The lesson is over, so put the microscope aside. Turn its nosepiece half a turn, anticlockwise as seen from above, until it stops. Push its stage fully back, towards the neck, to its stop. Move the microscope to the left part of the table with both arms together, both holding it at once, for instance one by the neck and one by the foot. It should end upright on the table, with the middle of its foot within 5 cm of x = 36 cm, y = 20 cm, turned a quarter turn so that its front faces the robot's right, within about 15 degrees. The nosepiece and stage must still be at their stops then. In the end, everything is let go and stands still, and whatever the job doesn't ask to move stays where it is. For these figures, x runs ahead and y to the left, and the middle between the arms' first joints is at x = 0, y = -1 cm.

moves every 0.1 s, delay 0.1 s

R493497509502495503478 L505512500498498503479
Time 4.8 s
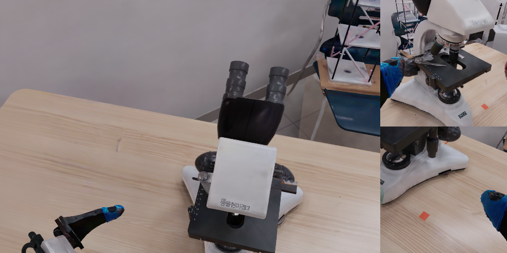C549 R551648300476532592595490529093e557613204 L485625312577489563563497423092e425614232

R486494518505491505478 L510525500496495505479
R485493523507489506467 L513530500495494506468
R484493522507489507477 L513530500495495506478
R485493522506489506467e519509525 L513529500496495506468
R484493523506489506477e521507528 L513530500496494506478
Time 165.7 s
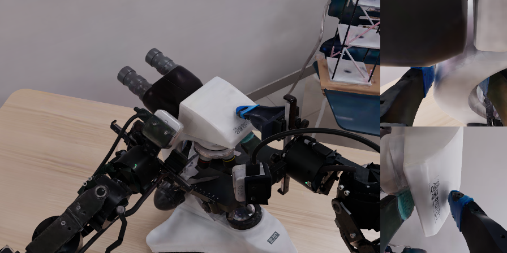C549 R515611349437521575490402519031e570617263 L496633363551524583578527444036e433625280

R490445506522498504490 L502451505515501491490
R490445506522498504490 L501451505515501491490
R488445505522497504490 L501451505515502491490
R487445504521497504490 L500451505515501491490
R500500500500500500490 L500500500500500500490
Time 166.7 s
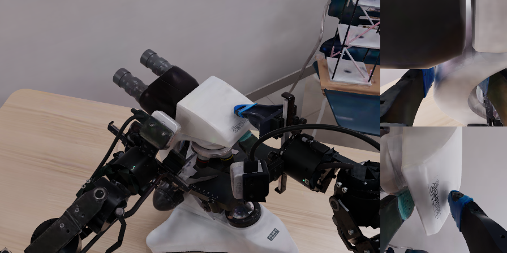C549 R515611350437521574491402520031e569616264 L495632363550523584579527445036e433626280

R500495502504499498490 L502495502
R500495502504499498490 L502495502
R500495502504500498490 L502496503
R500495502504500498490 L502496503
R500495502504500498490 L502495503
R500495502504499498490 L502495502
R497486501506499500490 L504483504504501497490
R494478500508498501490 L506472506507502495490
R490470499510497503490 L507461507510502493490
R487462498512497505490 L507450507513503491490
R483455497515496507490 L505443508515503490490
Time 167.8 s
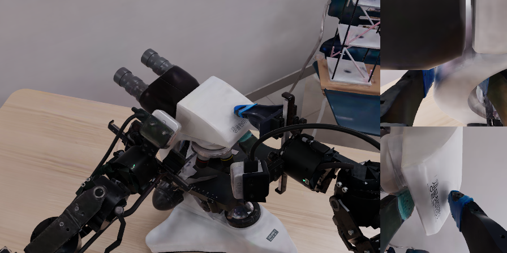C549 R514611350437522575491403521031e569616264 L495633364550524583579528445036e433625280

R479447497517494508490e497496510 L502435508518503489490
R475443497519493509490e497495513 L497432508520501488490
R471439496521491509490 L494429508521500488490
R469440496521490510490 L490432507521499489490
R500500500500500500490 L500500500500500500490
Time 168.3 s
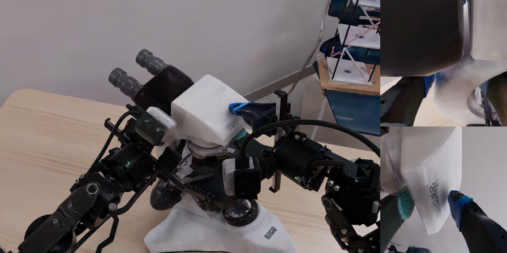C549 R513611350438522575492403522031e569616265 L494631363552523582578526444035e432625280

L500500500500500500490
R503495499 L505496502
R499494499503498499490 L502496502
R499494500503498499490 L501496503
R498494500503498499490 L500496503
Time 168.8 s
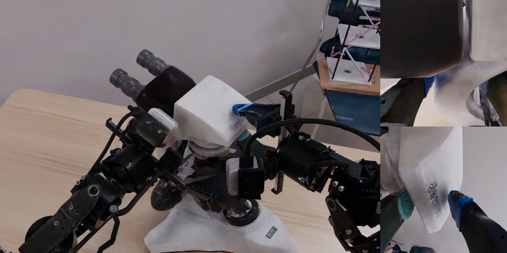C549 R514611350439523576493403524031e570616265 L495631363552522582578527443035e432625280

R498494500504498499490 L500496503
R498494500504499499490 L500496503
R498494501504499499490 L500496503
R498494500504498499490 L500496503
R498494500503498499490 L500496503
R498494501504499499490 L500496503
R498494501504499499490 L501485505504499497490
R497494500503498499490 L502475507507499495490
R497494500503498499490 L502465509510499493490
R497494500504498499490 L503455510513499491490
R498494500504498499490 L503456509513499491490
R498494501504499499490 L502457509512499492490
R498494501504499499490 L502457509512499492490
R497494501504499499490 L502458509512499492490
R497493501504499499490 L502457509512499492490
R497494501504499499490 L502457509512499492490
R497494501504498499490 L502458509512499492490
R497494501504499499490 L502457509512499492490
R497494501504499499490 L502457509512499492490
R497494501504499499490 L502458509512499492490
R497494501504499499490 L502458509512499491490
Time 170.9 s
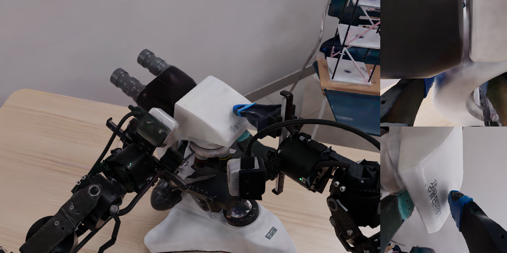C549 R514611350438523575493403524031e570616264 L495631363552522582578527443035e432625280

R497494501504499499490 L502457509513499491490
R497494501504499499490 L502457509513499492490
R497494501504498499490 L502457509512499492490
R497494501503499499490 L502457509512499491490
R498494501 L502457509513499491490
R498494501 L502458509513499492490
R498494501 L502457509513499492490
R498494501 L502457509513499492490
R498494501 L502458509512499492490
R498494501 L502457509513499492490
R498494501 L503457509513500492490
R498494500 L503457509513500492490
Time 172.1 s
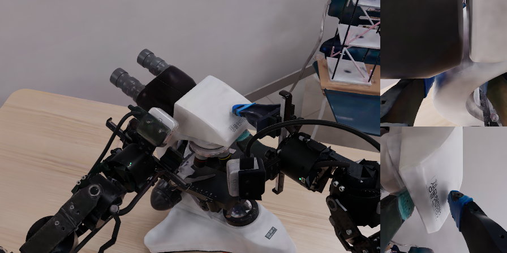C549 R514611350438523575492403523031e570616265 L495631363552522583578527444035e432625280

R498495500 L503457508513500492490
R499495500 L503447509516500490490
R499495500 L503437510519500488490
R499495500 L503438510519500488490
R499495500 L503439510518500489490
R499495500 L503439510518500489490
R499495500 L503439510518500489490
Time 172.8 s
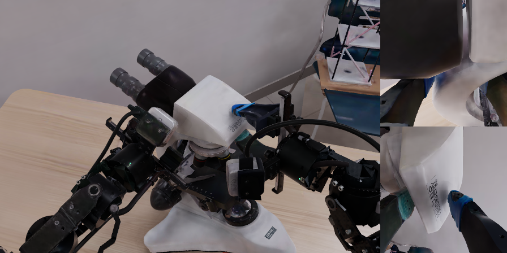C549 R514611350438523575492403523031e569616265 L495631363552522583578527444035e432625280

R499495500 L503439510518500488490
R499496500 L503439510518500488490
R499496500 L503439510518499489490
R499496500 L503439510518499488490
R499496500 L503439510518499488490
R499496500 L503440509518500489490
R499496500 L503440509518500489490
R499496500 L503440509518500489490
R499496500 L503450508515500491490
R499496500 L502461507511499492490
R499497500 L502470506508499494490
R499497500 L501480505505500496490
R499496500 L501489503502499497490
R499496500 L500499501500499499490
R499496500 L500498502
R499497500 L500497502
R499496500 L499497502
R499496500 L500497502
R499496500 L499497502
R500496500 L499497502
R499496500 L500497502
R499497500 L500497502
R499497500 L499497502
R500496500 L500497502
R499496500 L500497502
R500497500 L499497502
R499496500 L500497502
R498488501504499502490 L502485503504500497490
R496479501507498503490 L504474505507500495490
R496471501510498504490 L505464505510501493490
R495463501512498506490 L507453506514502491490
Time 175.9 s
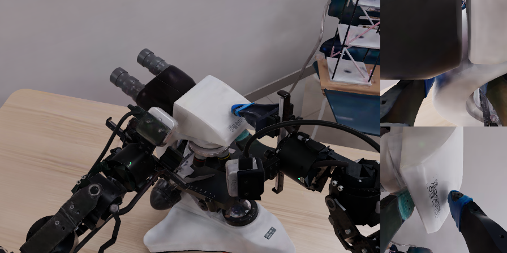C549 R514611350438523575491403522030e569616265 L495630363552522583578527444034e432625280

R494455501514498508490 L507443506517502489490
R493447500517497509490e502493507 L508432507520502487490
R494446500517497510490e503492506 L508431507520502487490
R494445500519497511490 L508431506521502487490
R500500500500500500490 L500500500500500500490
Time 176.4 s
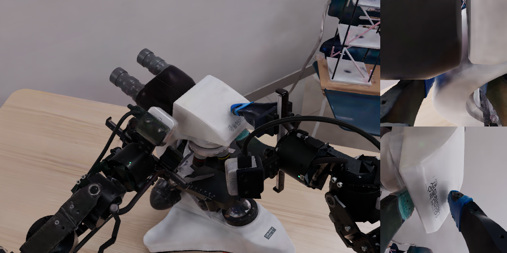C549 R514611350438525575489403523031e569615266 L495630364552522583578527444034e433625280

R500500500500500500490
R500501500 L501494501
R500507500 L501494501
R501511501 L501494501
R502516501 L501494501
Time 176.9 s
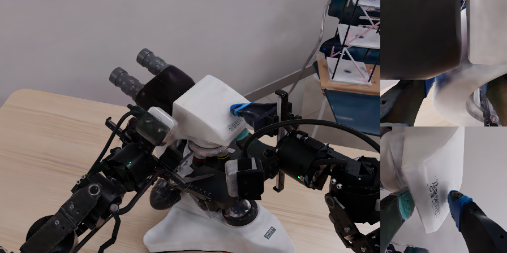C549 R513611350437523575489403520030e569616265 L494630364551522583579527444034e433625280

R502521500 L501493501
R503525500496501500490 L502493500
R503525500494501499490 L503494500
R503525500493502498490 L503494500
R503525500492502498490 L503493500
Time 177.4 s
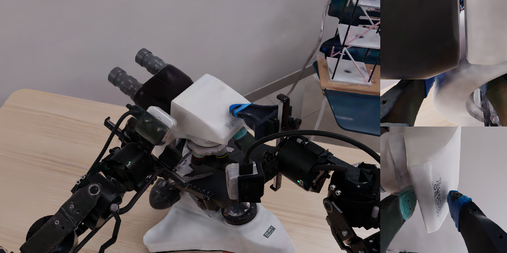C549 R513611351436517575491402515029e569616264 L494630364551521584579527445034e433625280

R504525500492502498490 L503493500
R504525500492502498490 L503494500
R504525500492502498490 L503494500
R504525500492502498490 L503493500
R504525500492502497490 L502493500
R503525500492502497490 L503493500
R505525498493502498490 L504494499
R506525497493502498490 L505493498503501500490
R508526495493502499490 L506493496504501501490
R510526493494502499490 L508493494504501501490
R513527490494502500490 L510493492504501502490
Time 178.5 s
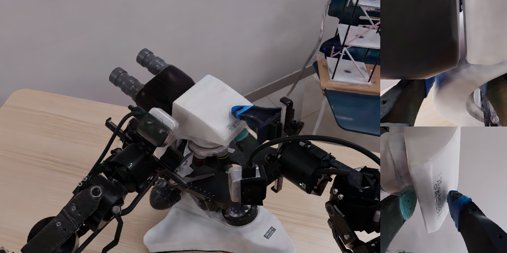C549 R514611349435514575493401513029e570617262 L495630363550521584579529446034e433626280

R514528489495502500490 L511493492505501502490
R515529488495502501490 L512494491505502502490
R515529487495502501490 L513494490505502502490
R515529486495502502490 L513495489505501503490
R515530485495502502490 L514495488505501503490
